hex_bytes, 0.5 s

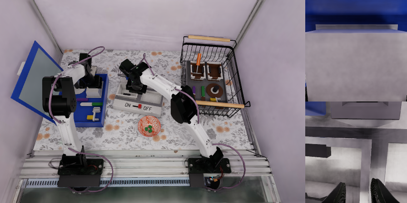R -56 852 552, -8 97 23, 98 11 -15, 23. L -308 895 609, -1 97 26, 100 0 2, 72. Camera 937, 3 87 50, 100 -4 0

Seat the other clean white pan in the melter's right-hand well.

8EA5EE60AACB8E97CCC0280080080080080080056E
